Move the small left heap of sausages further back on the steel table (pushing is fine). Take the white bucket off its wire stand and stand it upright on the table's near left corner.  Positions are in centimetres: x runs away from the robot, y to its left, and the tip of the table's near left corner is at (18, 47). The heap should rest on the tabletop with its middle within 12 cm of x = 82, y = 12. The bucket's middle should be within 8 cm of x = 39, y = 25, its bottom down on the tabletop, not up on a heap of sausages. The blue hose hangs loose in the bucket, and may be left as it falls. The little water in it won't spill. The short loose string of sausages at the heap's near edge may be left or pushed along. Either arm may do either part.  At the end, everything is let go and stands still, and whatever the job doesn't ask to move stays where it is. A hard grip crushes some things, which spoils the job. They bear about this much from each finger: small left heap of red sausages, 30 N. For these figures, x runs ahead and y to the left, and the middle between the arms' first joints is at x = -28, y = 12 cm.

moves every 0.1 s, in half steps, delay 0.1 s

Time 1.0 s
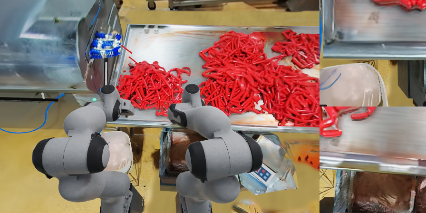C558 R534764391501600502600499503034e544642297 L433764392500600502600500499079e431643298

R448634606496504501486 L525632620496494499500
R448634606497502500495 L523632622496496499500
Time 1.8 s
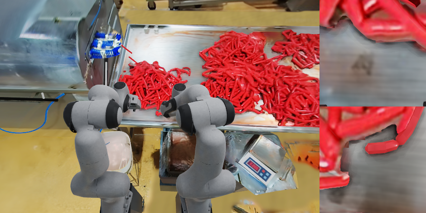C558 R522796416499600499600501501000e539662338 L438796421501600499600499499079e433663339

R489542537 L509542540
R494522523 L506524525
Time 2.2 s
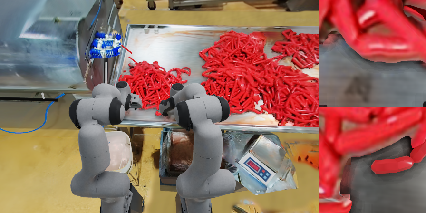C558 R520801420498600499600502502000e538666343 L438800425501600499600499499079e433667344

R499508504 L506510506
R500508503 L504510504
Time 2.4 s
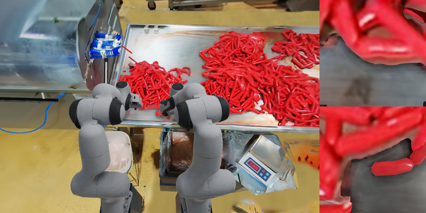C558 R520800421499600500600501502000e538666343 L438800426501600499600499499079e433668344

R499508501 L503510503
R499508501 L503508503
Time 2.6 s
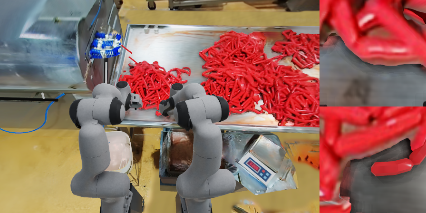C558 R520801421500600500600500502000e538666343 L439801426501600499600499500079e433668344

R500506503 L500506503
hold
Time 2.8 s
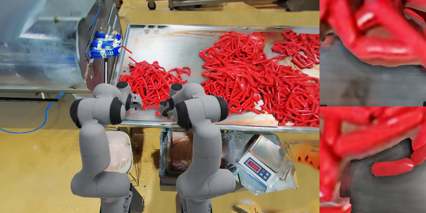C558 R520802421500600500600500501000e537667343 L439802426501600499600499501079e433669345

hold
hold
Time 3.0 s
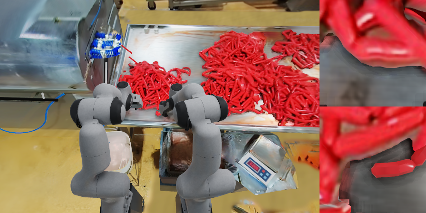C558 R520802421500600500600500501000e537667344 L439802426501600499600499501079e433669345

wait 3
R499504499 L499504501501500501500
R500510500503500500500 L499510501504502501500
R499524501508500500500 L499526504508506500500
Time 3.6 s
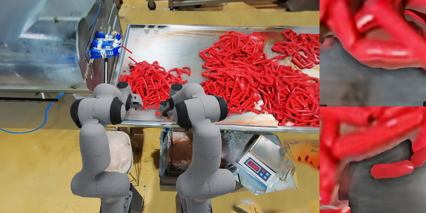C558 R520802421500600500600500501000e537667344 L439802427500600500600500500079e433669345

R500536500511500500500 L499540507511508500500
R500542503514500500500 L497546508514510500500
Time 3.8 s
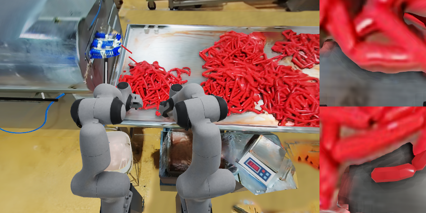C558 R520804422500600504600500501000e537668345 L439804428500600504600500499079e433670346

R501544504516502501500 L499546510514514500500
R502530521520502500500 L497532517518514499500
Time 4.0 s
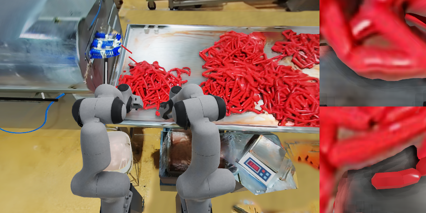C558 R520807423500600508600500501000e536671347 L439807429500600508600500498079e433673348

R502516535521500498500 L494518525521514498500
R500506548523500500500 L494506531524514498500
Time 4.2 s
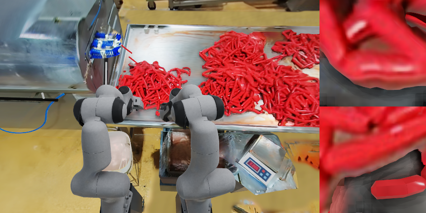C558 R520809425500599512600500501000e535672348 L440809430501599512600500496079e433674349

R499500558523500500500 L492500534524514498500
R499500564523502500500 L493500538521514498500
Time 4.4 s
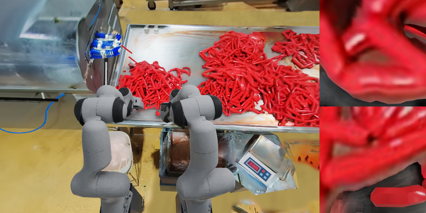C558 R520809429500598520600500502000e534674349 L440809434501598520600500493079e433676350

R502504566523502500500 L495502540521512498500
R503506571518502499500 L497502548517512497500
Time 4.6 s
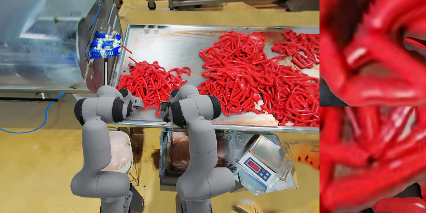C558 R520808434500597526600500501000e533676350 L440809436502597525600500491079e433677351

R506508574514500500500 L500504557513510499500
R507508581510500499500 L502504569510508499500
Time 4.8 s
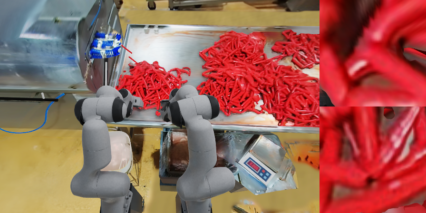C558 R520808438500596529600500501000e532677351 L440809439503596528599500490079e432678352

R510510586508500500500 L505500583510506499500
R515512590 L509498590508506500500
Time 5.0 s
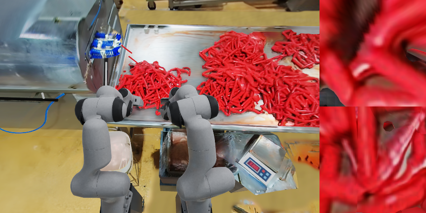C558 R520807443500595532600500501000e532679352 L440809443503595530599500489079e432680353

R519516592 L510500595507504499500
R520516590500500500500 L512502593504504499500
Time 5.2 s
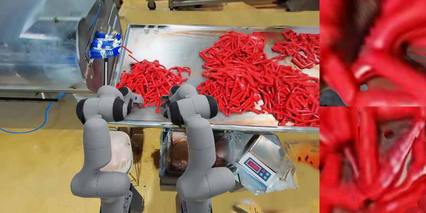C558 R521807449500594534600500500000e532682354 L440809448503595532599500489079e432683355

R520518590 L512504593
R516518589 L512504593
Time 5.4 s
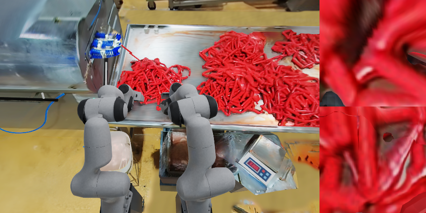C558 R522806455500594535600500500000e533685356 L441809454503594533599500489079e432686356

R516520589497496500500 L512504593503504500500
R515520590500496500500 L513504595504504499500
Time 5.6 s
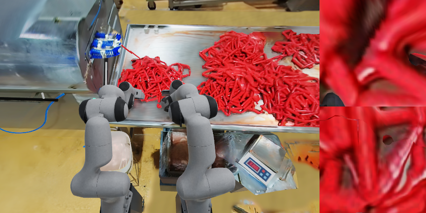C558 R522806461501593536600499499000e534688358 L441809459504594533599500489079e432689358

R515520590 L515504593504504499500
R515520590501496501500 L515504593506504500500
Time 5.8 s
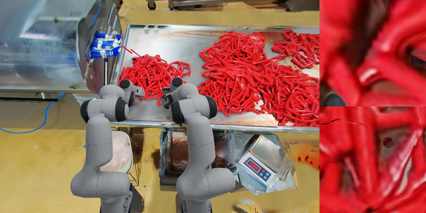C558 R523806467501593537600499500000e534692359 L442809465504594534599500489079e432692359

R515518590504496501500 L516504595506504500500
R516516592507498501500 L516502595507504499500
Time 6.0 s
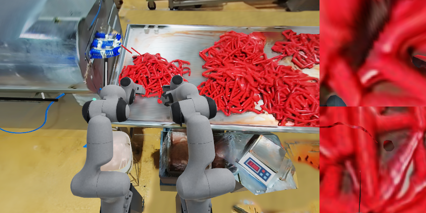C558 R524806473501592539600499500000e535696361 L442809470504593536599500489079e433696361

R516514592508498503500 L516502595507504499500
R516514592511498503500 L517502596510504499500
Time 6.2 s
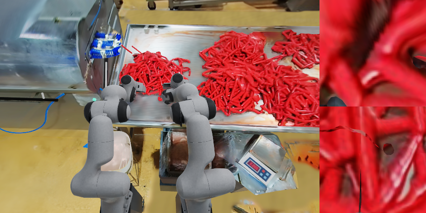C558 R524806479501591541600499499000e535700363 L443809476504593537599500489079e433701362

R516514592511496503500 L519500595510504499500
R517512593511496503500 L519500595510504499500
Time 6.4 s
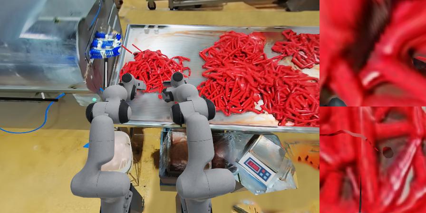C558 R525806485501589545600499500000e536705364 L444809482504592539599501489079e433706363

R517512593511496503500 L519500595511504497500
R517512593513498504500 L519498595511504497500
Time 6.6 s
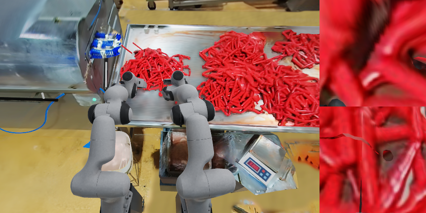C558 R526806490501588548600498500000e537711365 L444809487504591541599501489079e434711364

R517510593513498504500 L519498595511506497500
R517510579511498503500 L517498582510506499500
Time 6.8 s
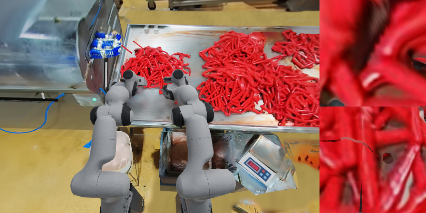C558 R526805496502586551600498500000e537718366 L445809492504590543599501489079e434719365

R516510564510498504500 L517498568508506497500
R513506535503498506500 L514492540506504497500
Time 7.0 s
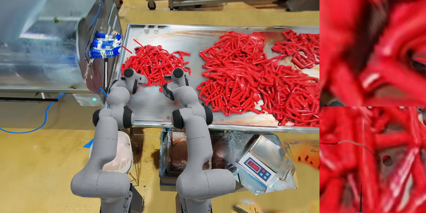C558 R527805501502584554600498500000e538725366 L445809497504590544599501489079e435726365

R511500511496498504500 L513484515503506497500
R510482479484498504500 L510466484497506497500
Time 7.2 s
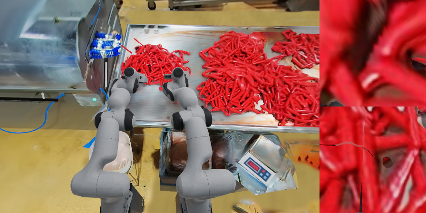C558 R527805503502584555600498500000e538729366 L445809499504589545599501489079e435730365

R507464456476498504500 L507450462492506497500
R505448435470498504500 L505434441487506499500
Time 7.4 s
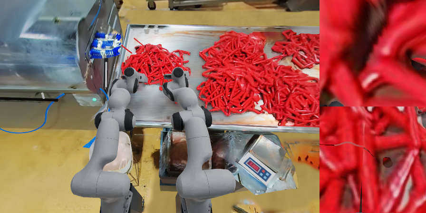C558 R527805502502584554600498500000e538727366 L446808498504589545599501489079e435727365

R504434419465498504500 L500422424483504500500
R505436421466498503500 L495430422482504499500
